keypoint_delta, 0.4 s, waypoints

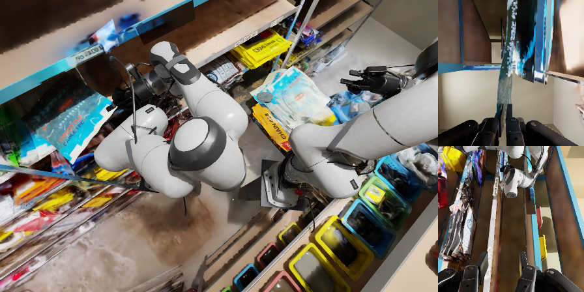R 532 530 478, -97 0 25, 0 -100 0, 44. L -412 565 343, -83 11 -55, 9 99 6, 7. Camera 1167, 1 95 32, 100 -2 0

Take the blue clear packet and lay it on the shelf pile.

R500500500500500500500500500 L493515500512563514492505502
